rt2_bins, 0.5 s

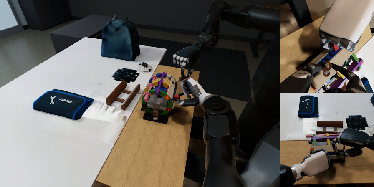R 350 -1 180, 11 51 -85, 41 76 51, 15, tips 9 94 175, 10 131 186, -6 89 119, -24 94 123, -44 99 121. L 361 63 112, 84 -7 -54, -3 -100 9, 12, tips -13 106 175, -12 144 177, 3 103 116, 23 104 115, 41 111 118. Camera 312 608 570, 28 -72 -63, -93 -36 0

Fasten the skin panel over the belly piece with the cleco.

0 132 128 124 128 128 128 255 128 128 128 128 128 128 128 128 128 128 128 128 128 128 128 128 128 128 128 128 128 255 128 128 128 128 128 128 128 128 128 128 128 128 128 128 128
